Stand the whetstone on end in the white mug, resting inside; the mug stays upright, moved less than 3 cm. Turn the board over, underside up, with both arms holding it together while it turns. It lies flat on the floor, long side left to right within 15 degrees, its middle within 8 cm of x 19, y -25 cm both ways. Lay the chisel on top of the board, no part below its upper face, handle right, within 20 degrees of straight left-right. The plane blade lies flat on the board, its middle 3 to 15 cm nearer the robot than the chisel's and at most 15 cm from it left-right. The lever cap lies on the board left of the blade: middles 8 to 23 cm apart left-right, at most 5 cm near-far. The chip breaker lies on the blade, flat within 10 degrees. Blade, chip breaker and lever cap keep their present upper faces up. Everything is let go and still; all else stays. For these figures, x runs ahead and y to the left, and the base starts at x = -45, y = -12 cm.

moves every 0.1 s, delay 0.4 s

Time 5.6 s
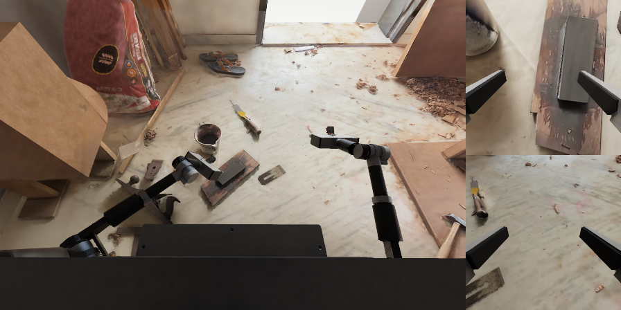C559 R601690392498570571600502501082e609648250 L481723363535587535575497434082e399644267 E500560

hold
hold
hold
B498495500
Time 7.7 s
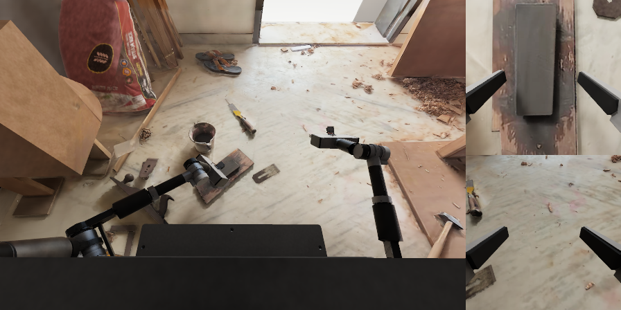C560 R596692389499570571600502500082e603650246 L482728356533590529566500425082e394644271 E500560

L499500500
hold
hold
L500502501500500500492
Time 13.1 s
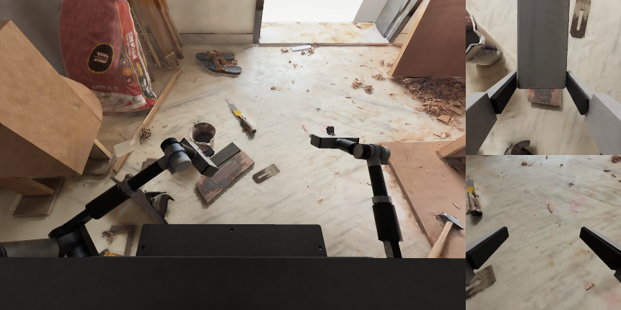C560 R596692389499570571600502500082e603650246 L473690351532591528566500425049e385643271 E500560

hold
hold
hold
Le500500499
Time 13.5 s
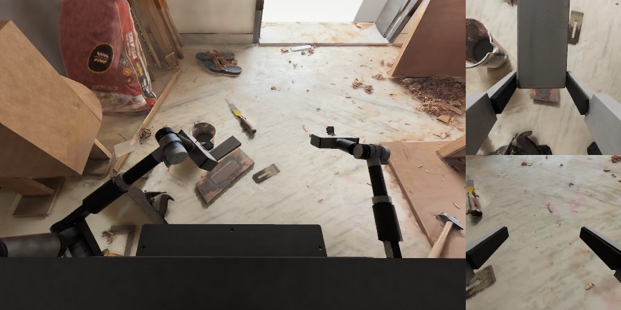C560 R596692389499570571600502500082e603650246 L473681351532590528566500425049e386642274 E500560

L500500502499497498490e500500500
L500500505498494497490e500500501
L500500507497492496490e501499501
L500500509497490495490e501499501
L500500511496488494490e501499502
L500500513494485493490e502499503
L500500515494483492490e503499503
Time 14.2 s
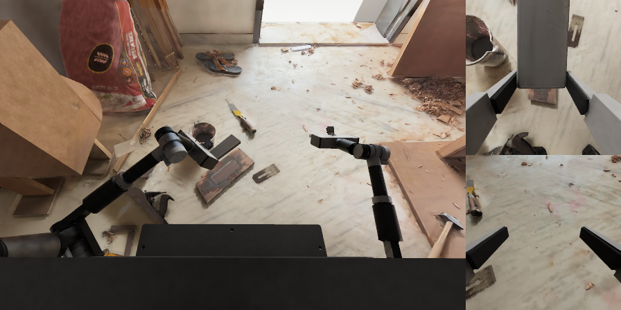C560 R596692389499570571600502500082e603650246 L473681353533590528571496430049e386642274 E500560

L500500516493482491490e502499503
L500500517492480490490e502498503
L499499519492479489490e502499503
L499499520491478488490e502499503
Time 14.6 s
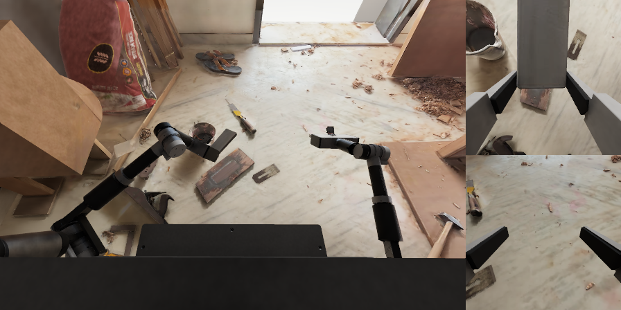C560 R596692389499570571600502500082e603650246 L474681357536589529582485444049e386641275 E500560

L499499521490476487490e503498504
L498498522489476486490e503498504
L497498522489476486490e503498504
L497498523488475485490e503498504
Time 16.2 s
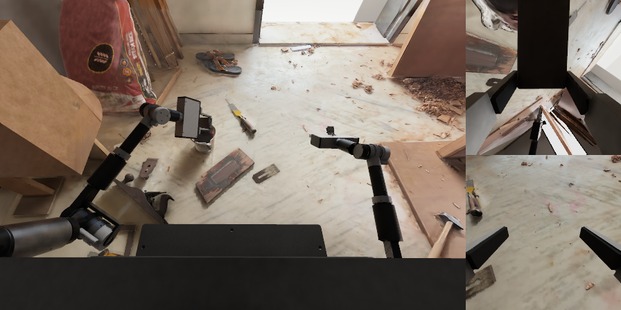C560 R596692389499570571600502500082e603650246 L469677396557570543503446584049e392638282 E500560

L493498515490484486490e503498503
L493498514490485487490e503498503
L494498512491488488490e503498503
L494498510492489490490e503498502
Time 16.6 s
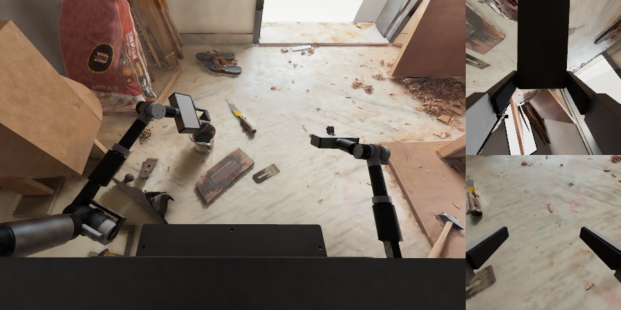C560 R596692389499570571600502500082e603650246 L466675404560564548465467588049e393637283 E500560

L495498509494491492490e502499502
L497499507496493493490e501499501
L497500505496495495490e501500501
L499500502498498498490e501499501
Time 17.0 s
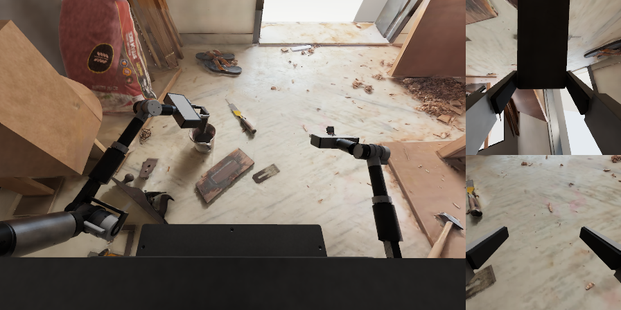C560 R596692389499570571600502500082e603650246 L463674410561560552442489581049e394636284 E500560

Le500500500
hold
hold
hold
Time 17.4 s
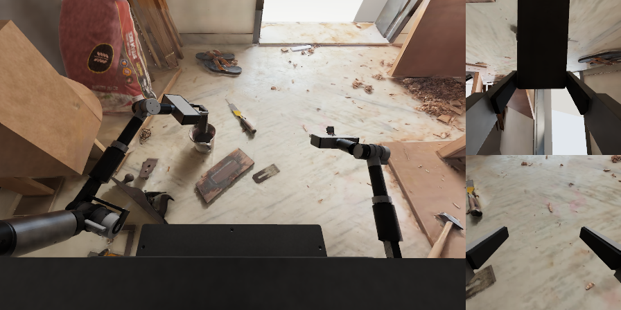C560 R596692389499570571600502500082e603650246 L462674412561558554434500575049e395636285 E500560

hold
L501509501e501500501
L504531502500501499490e502498503
L504553501e504496506
L499565499e505495507
L495561496e504495507
L495540496499498500490e503497505
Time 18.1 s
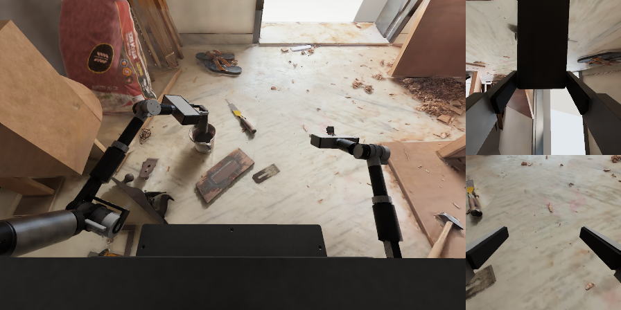C560 R596692389499570571600502500082e603650246 L462677413562557554434500575049e395635285 E500560

L497515498e501499501
L500502500
hold
hold
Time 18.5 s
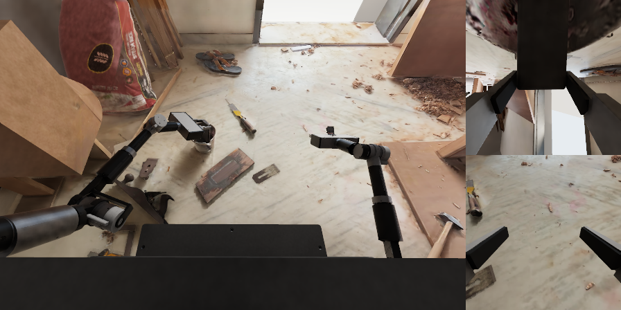C560 R596692389499570571600502500082e603650246 L462702412562557554434500575049e397633288 E500560

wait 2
L500500500500500500525
L500500500500500500525
L500500500500500500506
hold
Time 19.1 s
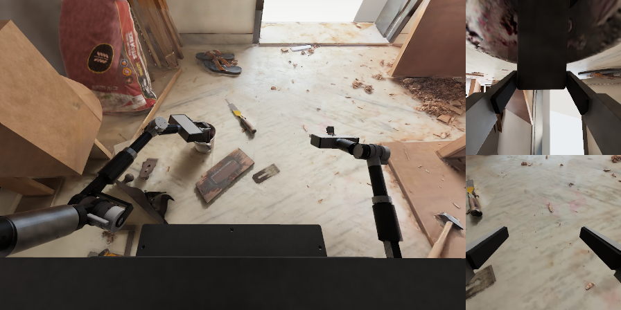C560 R596692389499570571600502500082e603650246 L461704412561557554433501574049e397633288 E500560

hold
hold
hold
hold
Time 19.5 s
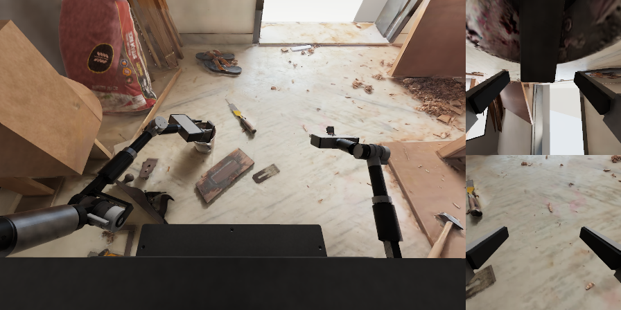C560 R596692389499570571600502500082e603650246 L461704412561557555433501574073e397633288 E500560

L499477495500502501500
L498454490499503502500
L497451483500504503500
L496454478500505503500
L496474485499503502500
L498490494
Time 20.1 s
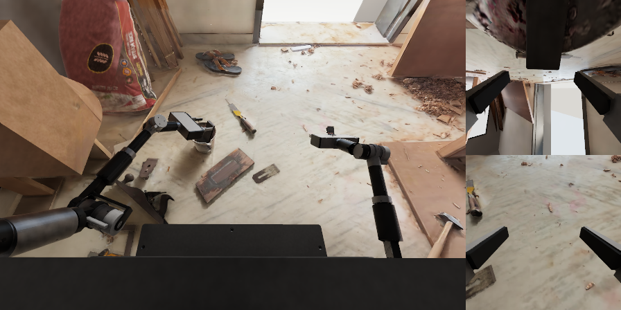C560 R596692389499570571600502500082e603650246 L462695411562558553435501576073e396635286 E500560

L499497498
hold
hold
hold
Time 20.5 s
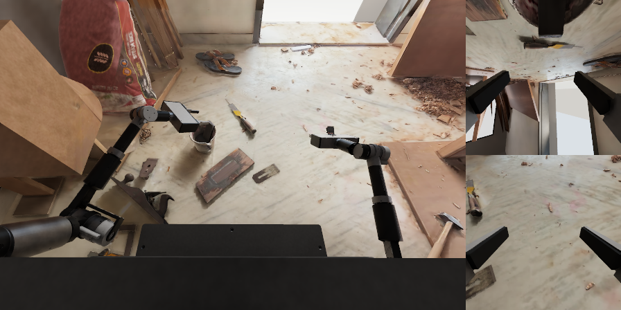C560 R596692389499570571600502500082e603650246 L461680405563560550438499579073e391638281 E500560

L499512490500504503500e492501498
L495541463499512509500e474503491
L487574428496520516500e454505481
L478597396493526519500e443503474
L469600379491527518500e442499472
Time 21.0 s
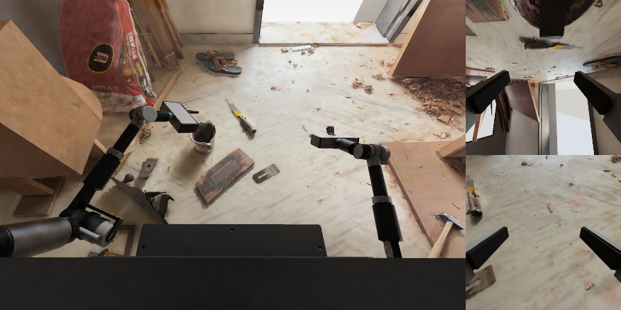C560 R596692389499570571600502500082e603650246 L460680404563560549439499579073e389638280 E500560

L466583386490523515500e452496475
L473553421492516509500e470496485
L489520469497506503500e489498494
L497503495
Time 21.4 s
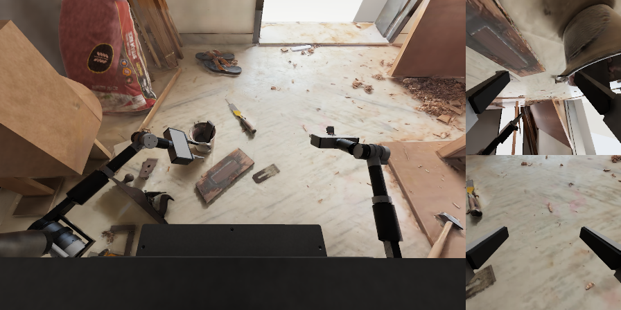C560 R596692389499570571600502500082e603650246 L456707376560574529464493593073e374639274 E500560

hold
hold
hold
hold
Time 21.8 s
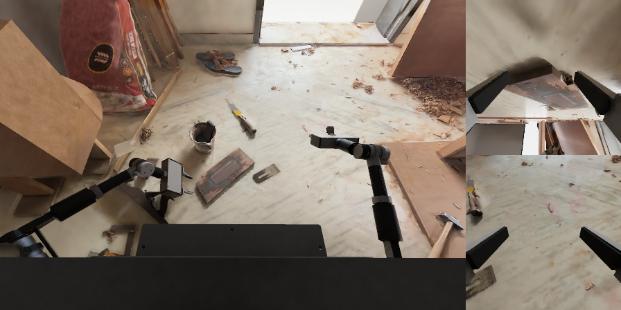C560 R596692389499570571600502500082e603650246 L446731342553585507487500599073e360638266 E500560

L505507501e507502503
L513520501500501500500e518504507
L515521500e520505507
L507510500e510502504
L502502500
hold
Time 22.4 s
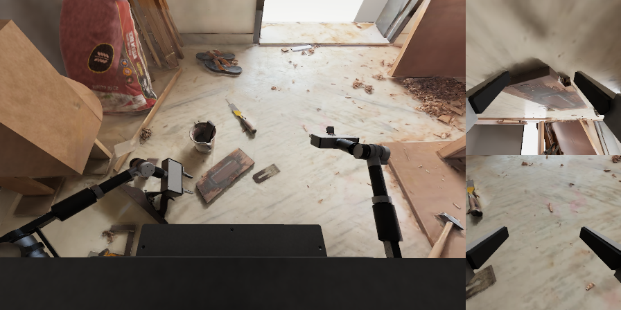C560 R596692389499570571600502500082e603650246 L446734343552585507487499599073e361639267 E500560

hold
hold
L504500496500502500500
L508500491
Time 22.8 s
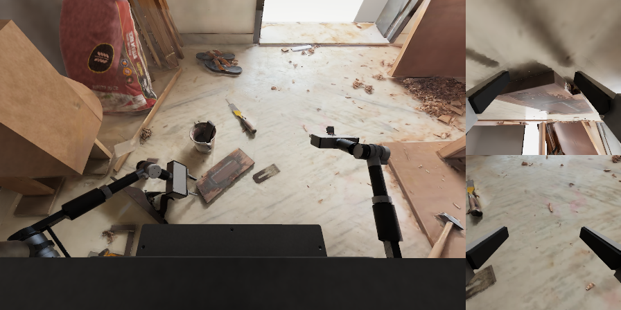C560 R596692389499570571600502500082e603650246 L450738343553585507488500599073e365640268 E500560

L508500489500502500500
L509500489500503500500
L509500489500503500500
L506500492
L506500492500502500500
L509500489500503500500
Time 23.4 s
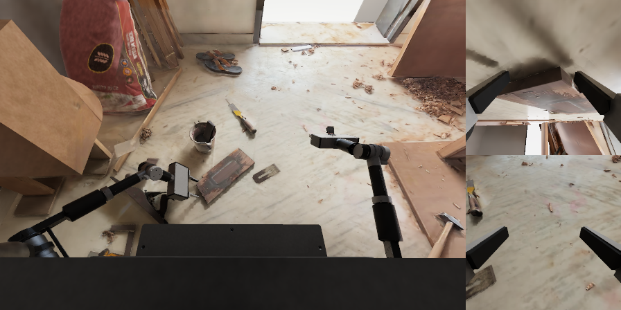C560 R596692389499570571600502500082e603650246 L452738340553585506491499600073e365640267 E500560

L509500488
L509500489499502500500
L509501489499503500500
L507501492
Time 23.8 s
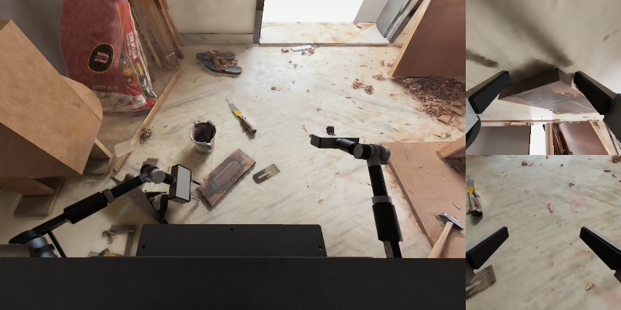C560 R596692389499570571600502500082e603650246 L455738336553585504494499600073e366641266 E500560

L507500493500502500500
L509500490500503500500
L510500490500503500500
L509500490500503500500
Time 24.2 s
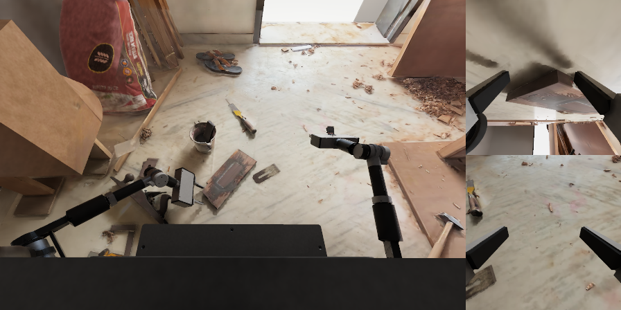C560 R596692389499570571600502500082e603650246 L459738331553585501498500600073e367642265 E500560

L507500492
L508500492500503500500
L509500490500504500500
L510500490500503499500e508505492
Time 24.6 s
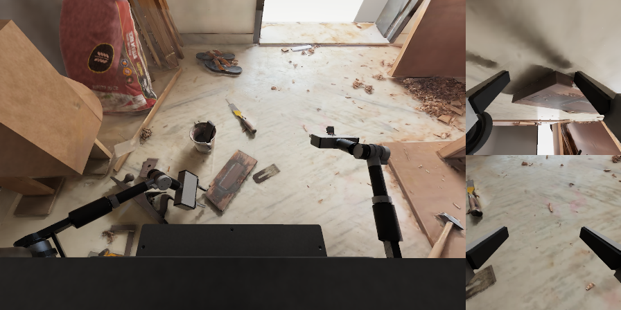C560 R596692389499570571600502500082e603650246 L462738327553585499502500600073e368642265 E500560

L510500490500503499500e509506491
L509500491
L495492504500505500500
L483485514500508500500
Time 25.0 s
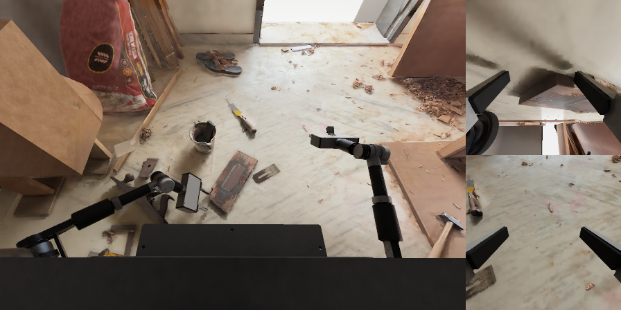C560 R596692389499570571600502500082e603650246 L466738323553585497507500600073e369643264 E500560

L491477531501508500500
L501473540501509501500
L503484526501505500500
L502494509
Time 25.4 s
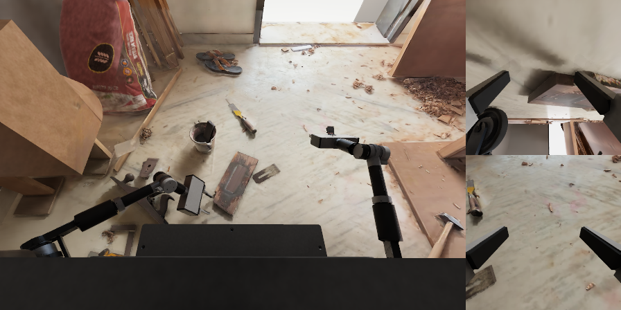C560 R596692389499570571600502500082e603650246 L467736321553584492514501599073e371643265 E500560

hold
hold
hold
R495502499500499501500e500500500
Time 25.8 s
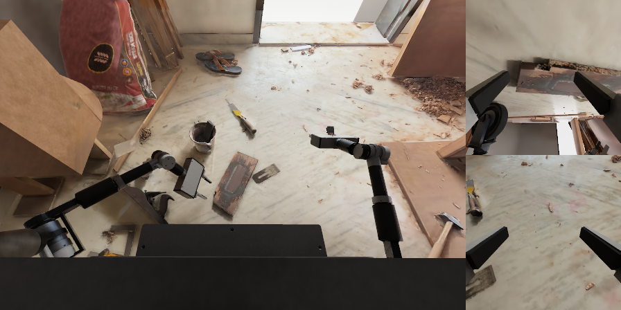C560 R596692389499570571600502500082e603650246 L466727334552585489523498597073e372638276 E500560

R480507497499497504500e500500500
R462514493497495508500e500500500
R445520487495494512500e500501499
R433524480493493514500e500501498
R424527472492491516500e501501498
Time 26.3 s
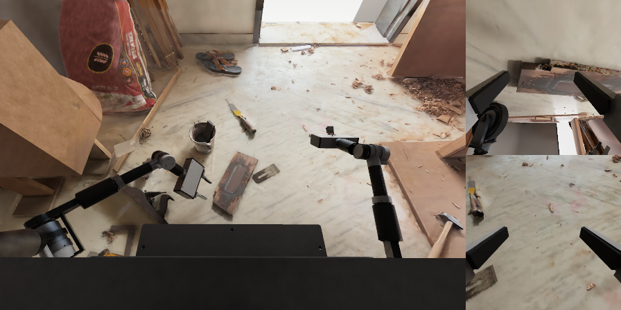C560 R594693389497570571600503501082e603650246 L466727334552584489523499597073e372638276 E500560

R421529464490491518500e501501497
R421530455487492519500e501501497
R423528450486493519500e502501497
R430526446485493518500e502501497
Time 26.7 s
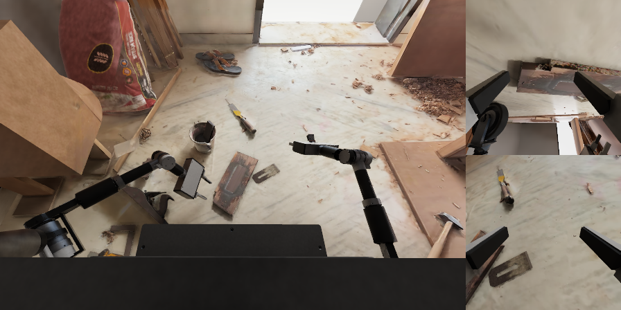C560 R568702381476573564597523510082e603650246 L466727334552584489523499597073e372638276 E500560

R439524445484495517500e502501497
R447522446484497515500e502501498
R456520447484497513500e503501498
R465517452485498511500e503501498
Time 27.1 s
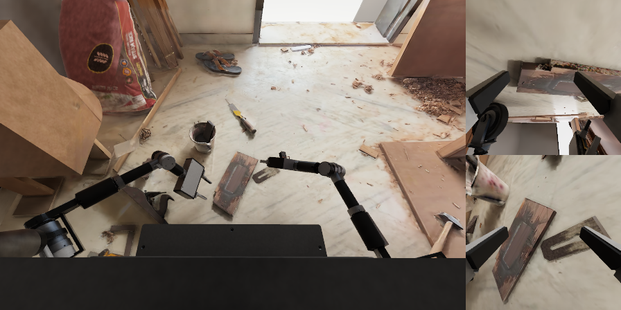C560 R533714361447572545583553513082e603650244 L466727334552584489523499597073e372638276 E500560

R474515460486500509500e502501499
R481512467489500507500e502500499
R487508477492500505500e501500499
R493505487495500502500e500500500
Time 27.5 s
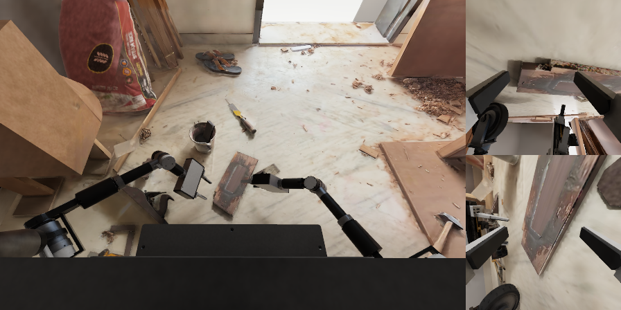C560 R510723338429566525568573501082e604651243 L466727334552584489523499597073e372638276 E500560

R498502495e500500500
hold
hold
hold
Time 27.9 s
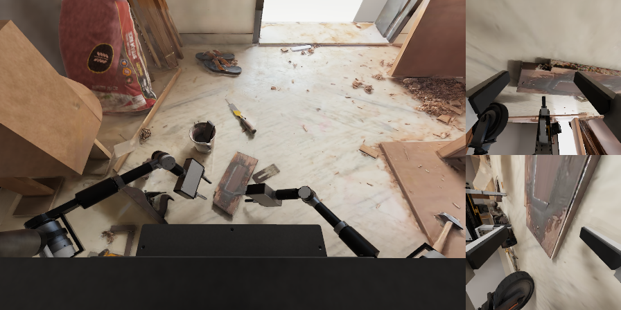C560 R503727325423562515561579490082e605651243 L466727334552584489523499597073e372638276 E500560

hold
R499501501500500500468 L502505499500500500509
R499502501500500500468 L504510499500500500509
R499502500500500500491 L502511499
R499502500 L503509499
R499502500 L502508499
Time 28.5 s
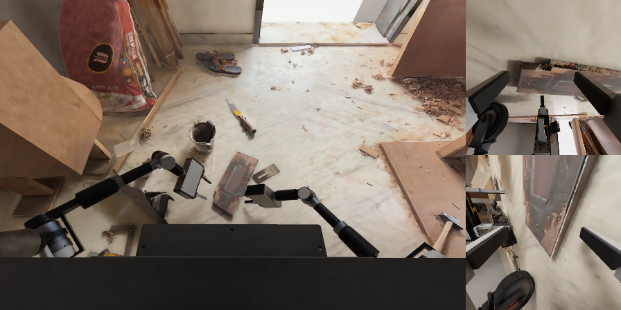C560 R502728325423562514561579489071e605651243 L466728334552585489523499597077e372638276 E500560

R499501501 L502508498
R499501501 L502507498
R499504501 L502506499
R499505500 L502505500
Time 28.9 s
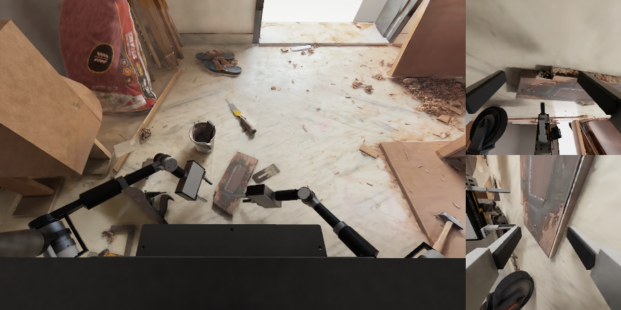C560 R503729325423562514561578488052e604651243 L467732333552585489523499597082e374639276 E500560

R499505500 L501505500
R499504501 L501504499
R499504501 L501504499e505503496
R498504500 L501504500
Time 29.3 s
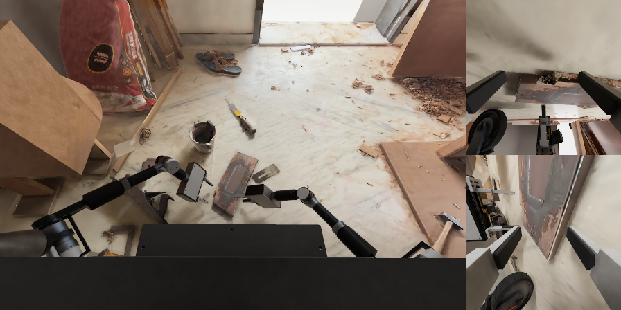C560 R502730325423562514561578488051e603651243 L467735332552585489523499597082e376639276 E500560

R499504500 L502504500
R499504500 L501504500
R499502500 L500502500
R498501501 L501501499
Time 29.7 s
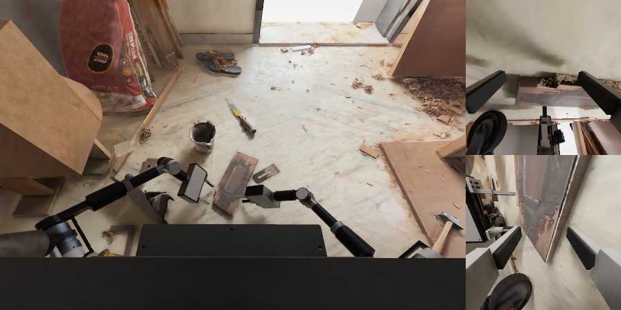C560 R502732325423562514561578488051e602651244 L468737332552585488523499597082e378640276 E500560

R497501502 L503501498
R496501502 L504501498
R496501502 L504502498
R496501502 L504502499
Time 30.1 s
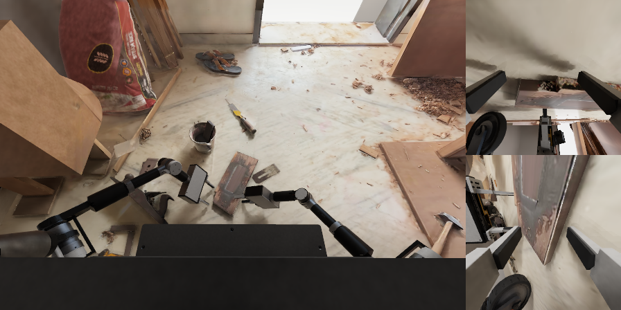C560 R501733325423562514561578488051e601651244 L469738332552585488523499597082e379640275 E500560

R497501501 L502501499
hold
hold
hold
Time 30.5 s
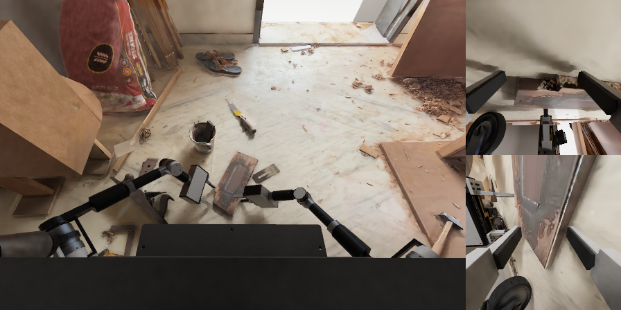C560 R500733327423562514561578488051e600651245 L470738331552585488523499597082e380640275 E500560

hold
R499500501 L501500499
R498500501 L502500499
hold
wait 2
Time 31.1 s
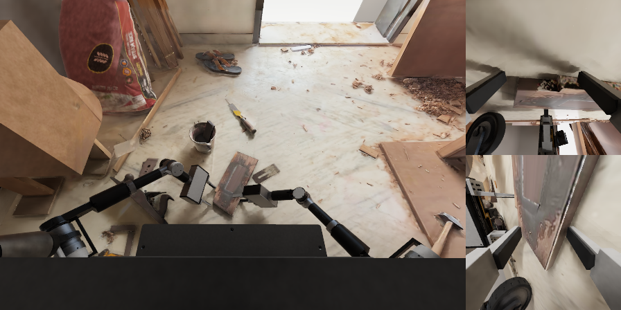C560 R500733327423562514561578488051e599651246 L470739331552585488523499597082e380641275 E500560

hold
R497497502 L503498499
R495495503499500501500 L506495497500500498500
R496486505495500503500 L507488498502499490500
R497478506492500504500 L506482499505499484500
R499478507493500504500 L505484500507496484500
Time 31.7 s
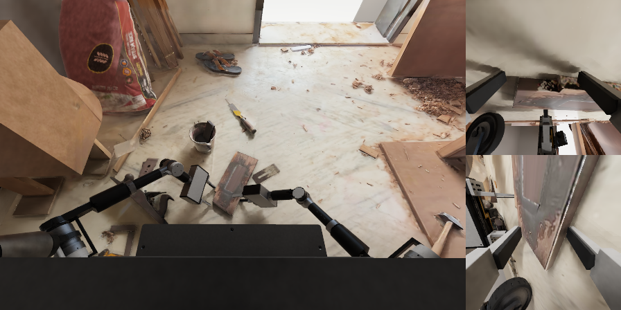C560 R499733327423562514561578488051e599651246 L470739331551585489522499598082e380641274 E500560

R501480507494500504500 L505488500508493486500
R501484506495500503500 L506491498506490487500
R501487506496500502500 L507492497504488487500
R500489506496500502500 L508494497503488488500
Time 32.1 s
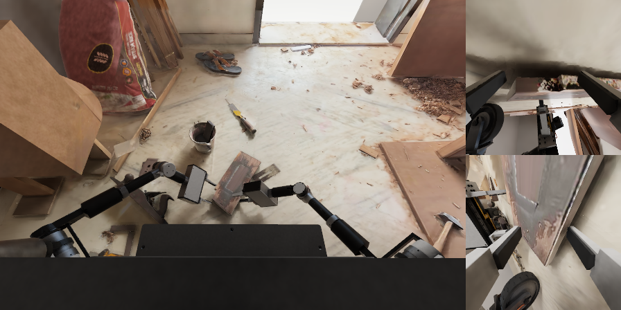C560 R499730327421561508559578480051e600650249 L472733333565576496517491598082e375642269 E500560

R500491505497500502500 L508495497501487488500
R500493504 L508495497500488487500
R500494503499500501500 L507496498499489486500
R500495502498500502500 L507497499499489486500
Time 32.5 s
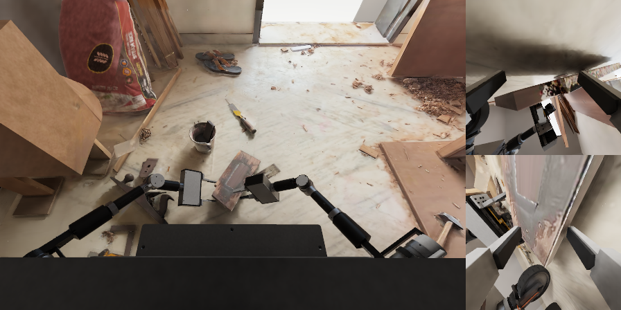C560 R499723328419558502556579474051e601649253 L475728334578561514497480598082e372647254 E500560

R499496503 L507496499499489485500
R505498500 L500498501499494491500
R510498496 L492500504
R508499497 L493499503
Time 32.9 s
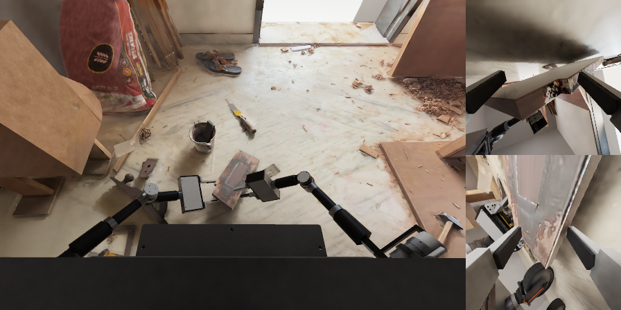C560 R500721329418557501554579471051e601649254 L477726334585544530475483595082e377650243 E500560

R505500498 L497498502507502502500
R503500498 L501494501515505504500
R503501499 L503493500516506505500
R503501499 L503493500516505505500
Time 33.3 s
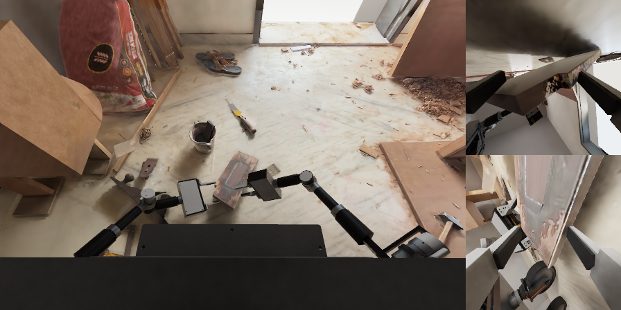C560 R501719330417555501553580471051e602649254 L478726333587535535468487594082e382651238 E500560

R503500499 L503493500516505504500
R503500498 L503494499516505504500
R503500498 L502494499516505504500
R503501499 L503493498516505504500
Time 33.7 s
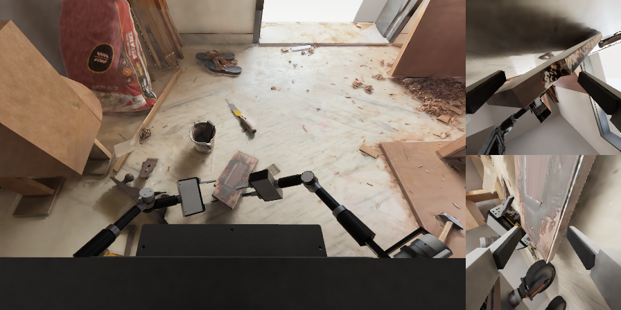C560 R502718329417555501552580471051e603649253 L478723333588533535477465591082e383651237 E500560

R503500499 L503494497516505505500
R503500499 L503495497515504504500
R502501499 L501497498508502502500
R502501499 L501497498508502502500
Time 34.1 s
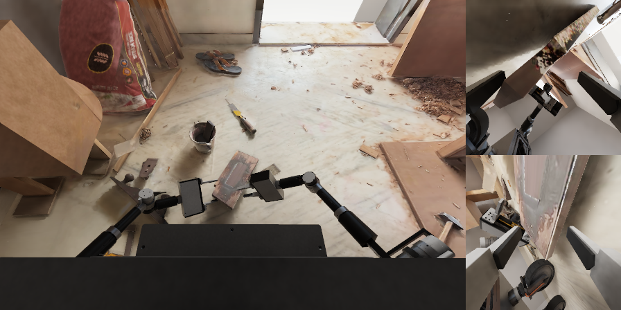C560 R503718329417555501552580471051e604649252 L479721333588530536488441580082e385652235 E500560

R502500499 L502496498512503503500
R502500499 L502497498510502503500
R502500499 L502498498509502503500
R502500499 L502497497509503503500
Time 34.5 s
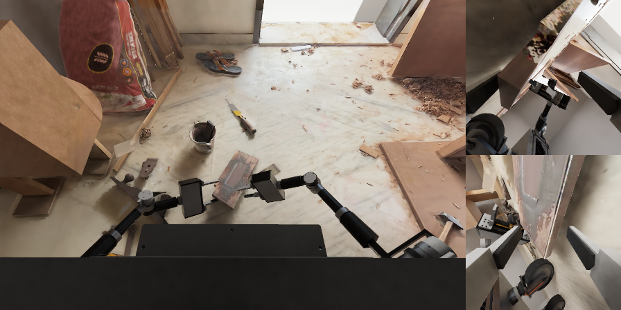C560 R504719328417555501552580471051e605649252 L480719332589528537495426567082e387652232 E500560

R502500500 L501497497510503503500
L501498499507502502500
R501501499 L501498498506501502500
R502501499 L501498497509502502500
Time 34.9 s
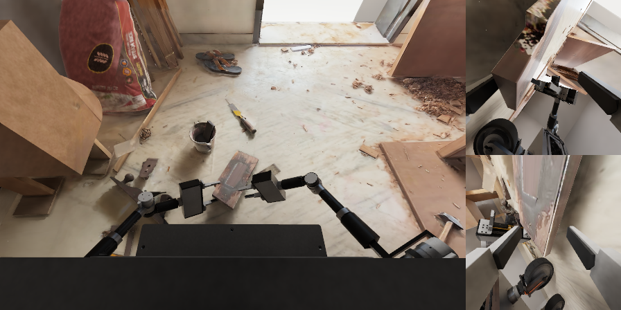C560 R505718328417555501553580471051e606649251 L481718330589526537502416555082e388652231 E500560

R503500499 L502498497510503502500
L501499498507501502500
R501501499 L501498498507501502500
R501501499 L502498497509502503500
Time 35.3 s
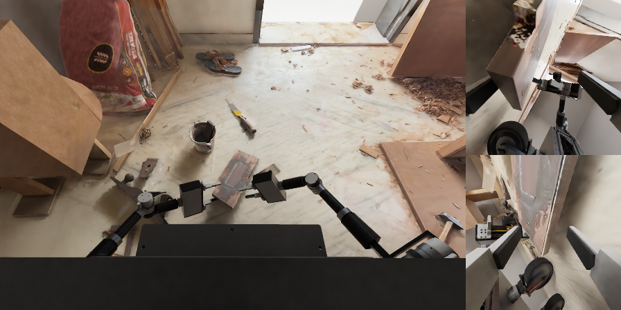C560 R506719328417555501552580471051e606649251 L481717330589525537507410543082e389652229 E500560

R502500499 L502498497510502503500
L501498497507502502500
L500500499
hold
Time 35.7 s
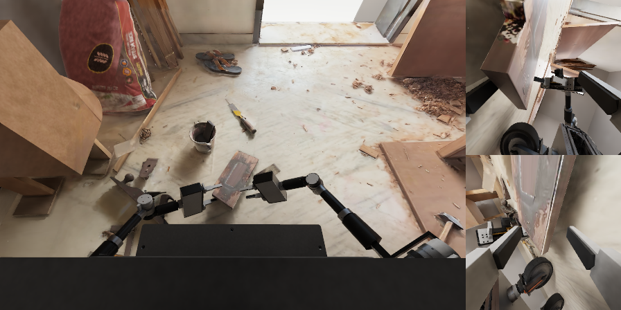C560 R506719327417555501552580471051e606649251 L481716328590523538511405530082e390652228 E500560

hold
hold
hold
R500500500500500500524 L500500500500500500460
